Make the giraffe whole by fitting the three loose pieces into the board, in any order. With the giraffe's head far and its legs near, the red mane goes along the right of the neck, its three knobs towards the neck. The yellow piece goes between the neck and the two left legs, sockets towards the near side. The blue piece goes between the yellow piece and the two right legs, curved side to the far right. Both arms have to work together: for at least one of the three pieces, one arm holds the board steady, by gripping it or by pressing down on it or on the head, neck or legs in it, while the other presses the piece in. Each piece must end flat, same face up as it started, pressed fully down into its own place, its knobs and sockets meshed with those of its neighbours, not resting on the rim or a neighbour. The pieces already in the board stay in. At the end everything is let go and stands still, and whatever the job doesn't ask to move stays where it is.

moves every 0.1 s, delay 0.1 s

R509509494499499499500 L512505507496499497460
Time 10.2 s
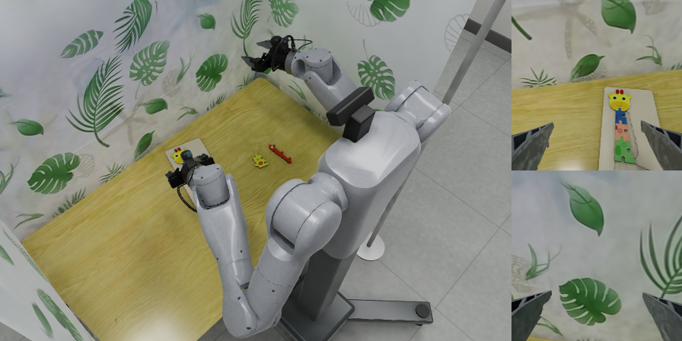C556 R491726520422522558560502580078e594755442 L439765434452559565581500559079e495747321

R518519488498498497500 L524510515493499495460
R524525485497498496500 L533510523494500493462e498511531
R516516490498499497500 L521506516497500495481e489501515
R515516490499499497500 L519506514495500497492
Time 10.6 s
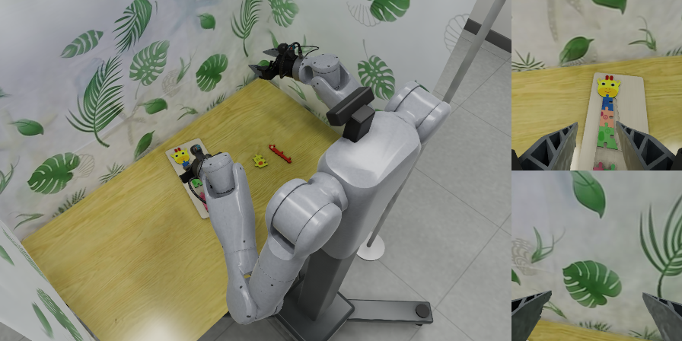C556 R498733515422527556558502581078e602755438 L449769439456568559580499561028e495751331

R519519487498498497500e530496491 L524510515492499496500
R523525485497498496500e536494489 L533510522493500494500e491503532
R516517491499499496500 L519505515496500496500
R516517490499499497500 L519506515496500496500
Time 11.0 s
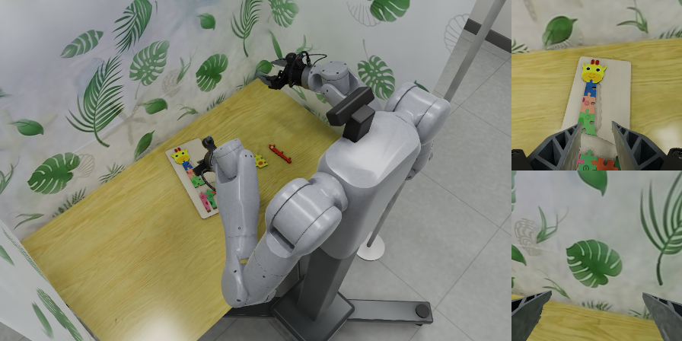C556 R504740511422532553557501582078e612754434 L458773444460576551578500562027e493752341

R520519487498498497500 L525510516493499495500e502504531
R524525484497498496500 L533511521492499493500e501503536
R515516490499499497500 L519505515496500496500
R515517489498498497500e523490494 L520506516496500496500
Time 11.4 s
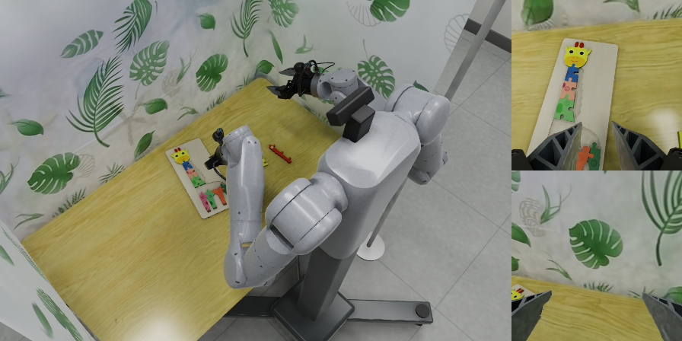C556 R511747506422536551555501584078e621751429 L467777450465583543577500563027e488750351

R519519486498498496500e528486491 L525511516493499494500e425452524
R525525485498498495500 L524510517491500496500e425442536
R515516489499498497500 L503503509494500502500
R516518490498499497500 L510504512495500500500
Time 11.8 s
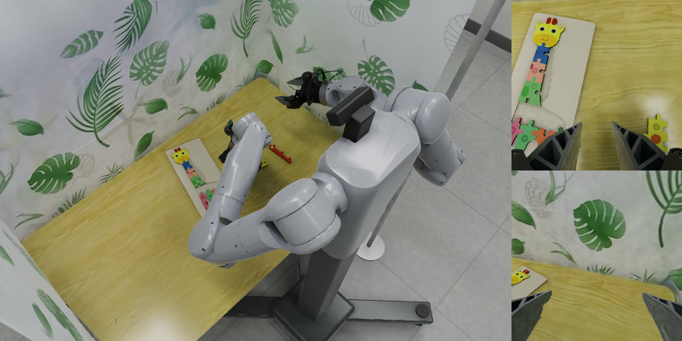C556 R518754501422541547552501585078e630747424 L477781456471589535576499565027e472738362

R519519487498498497500 L523510515493498495500
R524525484498498495500 L529510520492499494500e494476543
R516516490499499496500 L516505514495500498500
R515516489498499497500 L516505514496500498500
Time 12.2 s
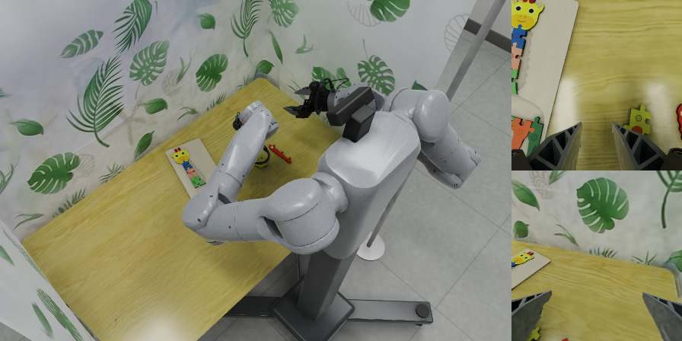C556 R525761496423545545550501586078e637742419 L486785462477594526575500566027e469731374

R519519487498498497500 L525510515494499494500e508490531
R524525484498498495500 L531511519492499493500e512487537
R516517489499499496500 L516505514495499497500
R516517489498498497500 L518506514496499496500
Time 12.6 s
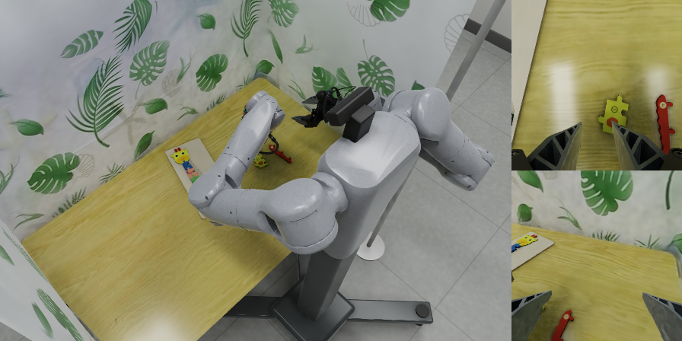C556 R532768492424549542549500587078e642737415 L495789467484597518574500567027e472727384

R519519487498498497500 L525511515494499494500e515488529
R524524486498499495500 L530511518493499494500e517484533
R516517489498499496500 L516505513495499498500
R514515492498499497500 L514505511496499497500
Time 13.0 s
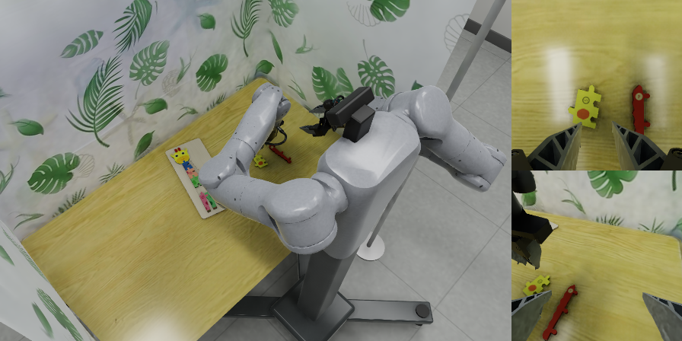C556 R539775487425553539546500589078e646732411 L505793473492599509572500569027e478723395

R513513493 L514506509496500496500
R513513493499499498500 L515505510497500497500e509485518
R510511493 L513503509498499497500e506482516
R508509495499500498500 L505502507498500500500
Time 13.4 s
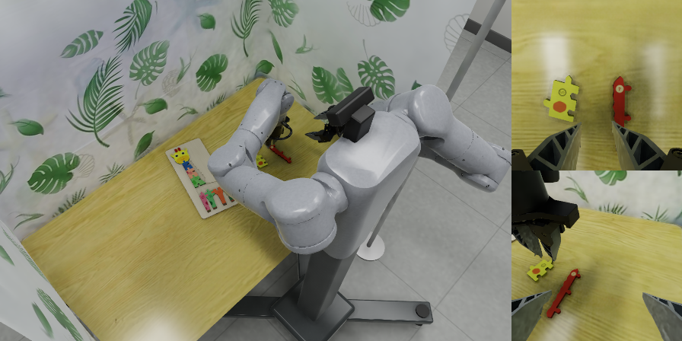C556 R543779485425555537545500589078e648729409 L510795475497600504572499569027e483721401

R507508496 L505502505
R506506497499499498500 L507502504498500499500
R506506497 L507502504e505488510
R506505497 L506502504499499498500e504486510
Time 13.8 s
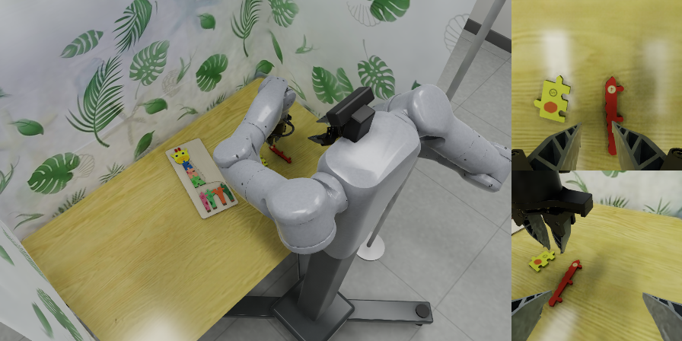C556 R545781483426557536544500590078e649727408 L514796477500600501572499570027e486718405

R506506497 L501501504499500500500
R504504498 L501501503
R503503499 L503501502
hold
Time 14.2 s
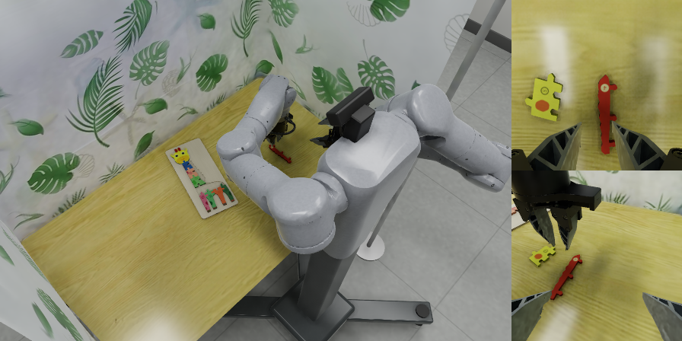C556 R546783482426557536544500590078e649727408 L514797479500600500571500570027e487715407

hold
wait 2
L501510502
L501518504
L502521503
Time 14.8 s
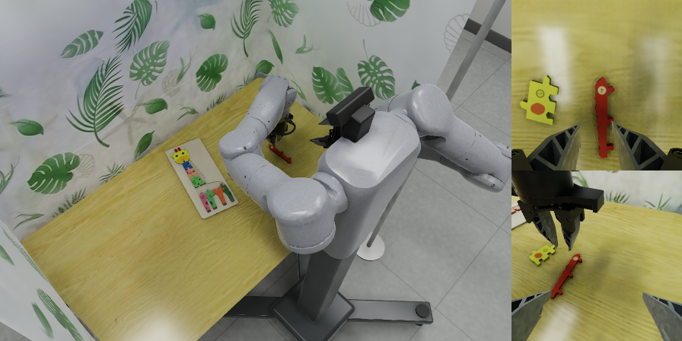C556 R547783482426557536544500590078e649726407 L514799480500600501572499570027e488716408

L502517503
L501513502
L500510501
L500509500
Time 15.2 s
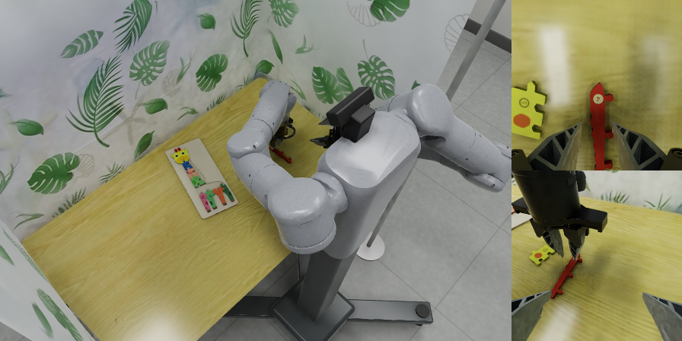C556 R547783482426557536544500590078e649726407 L515805481500600500571500570027e493718409

L501508499
L501508499e505498503
L500507500e505498503
L497506501
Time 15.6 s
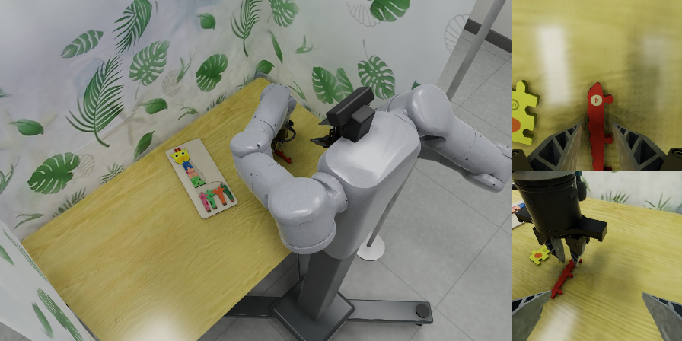C556 R547783482426557536544500590078e649726407 L515809481501600500571499570027e495718409

L499504500
L501502499
hold
hold
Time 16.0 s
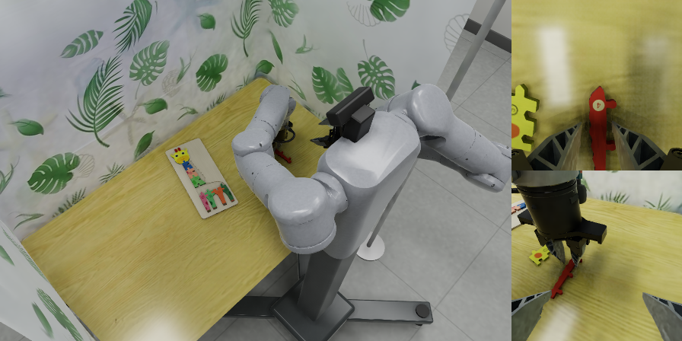C556 R547783482426557536544500590078e649726407 L515810481500600500571500570027e495718410

hold
L500500500500500500479
L500500500500500500479
L500500500500500500490
L500500500500500500493
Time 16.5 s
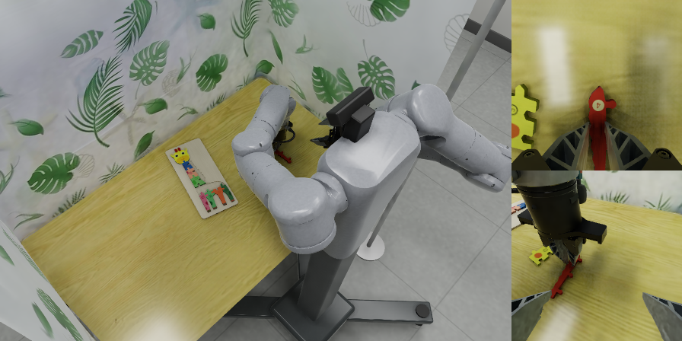C556 R547783482426557536544500590078e649726407 L515810481500600500571500570014e495718410

L500500500500500500493
L500500500500500500493
L500494500
L500488500
L495485500500508500490
L491486499500516500490
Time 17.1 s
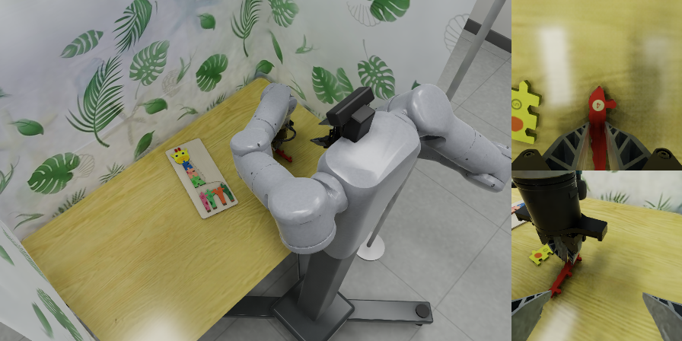C556 R547783482426557536544500590078e649726407 L515806480500600500575500566014e493717409

L486490497500519500490
L483493496500519500490
L481494495500518501490
L482495495500518501490
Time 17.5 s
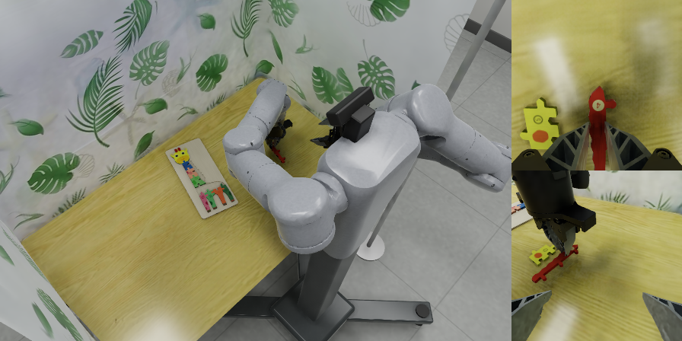C556 R547783482426557536544500590078e649726407 L510803479501600500590500543014e488714408

L483496495500519500490
L482496495500519500490
L481496495500519501490
L482497494500519501490
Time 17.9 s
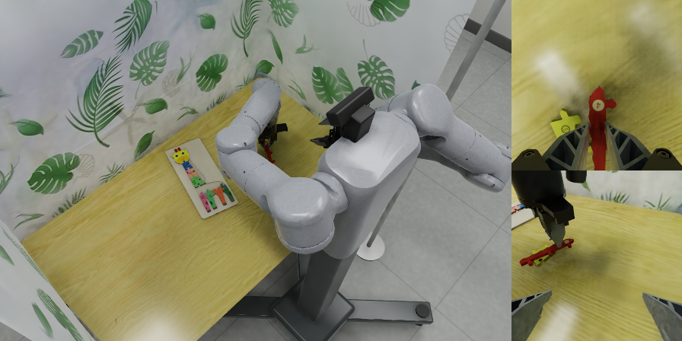C556 R547783482426557536544500590078e649726407 L504802477500600500599500515014e484709408

L482498494500519500490
L473496494500520504490
L476496494500519503490
L480497495500519502490
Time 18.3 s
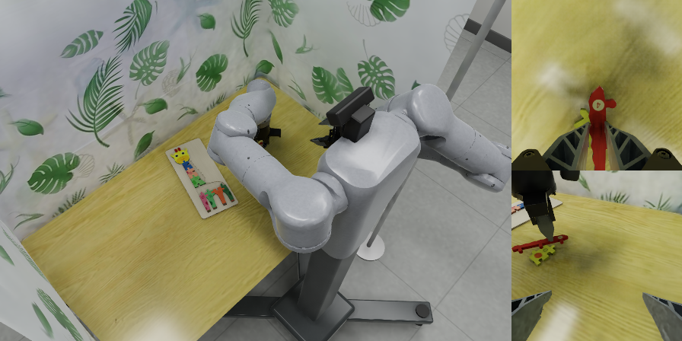C556 R547783482426557536544500590078e649726407 L498801475501600500599499486014e482698409

L481498494500519501490
L481498494500519501490e501479503
L481498494500518501490e504478505
L479497494500519502490
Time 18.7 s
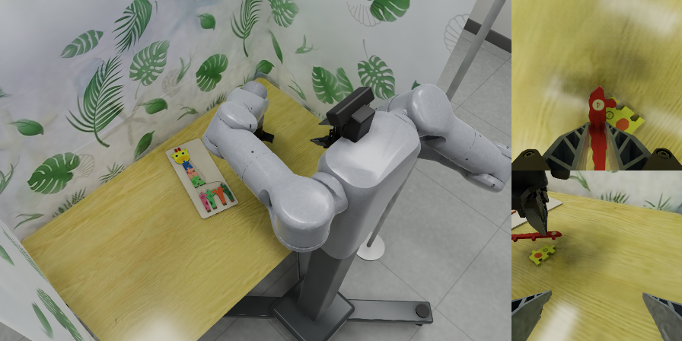C556 R547783482426557536544500590078e649726407 L493801473502600500593499463014e481693410

L487498496500511501490
L489499497499510501490
L490499497500512500490
L488499497500511501490
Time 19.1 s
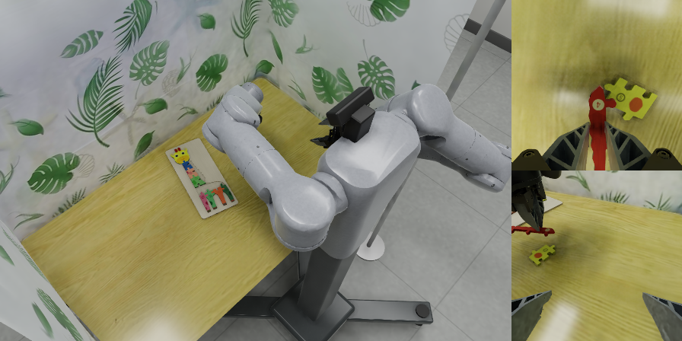C556 R547783482426557536544500590078e649726407 L488801471501600500583499445014e482689410

L492499497500506501490
L493499498500505501490
L494499498500507500490
L492499498500508500490
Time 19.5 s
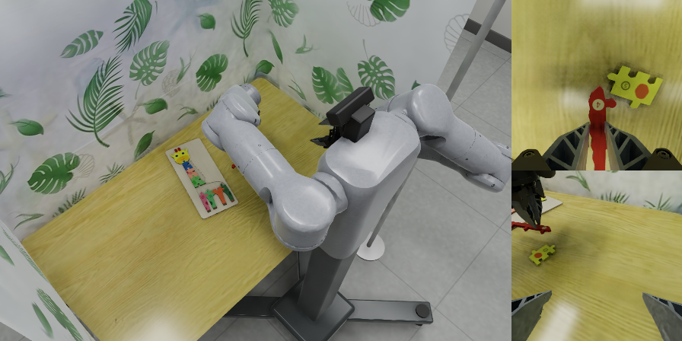C556 R547783482426557536544500590078e649726407 L485800470500600500576500435014e482687410

L492499498500509500490
L493499498500507500490
L495499499500503501490
L498499499
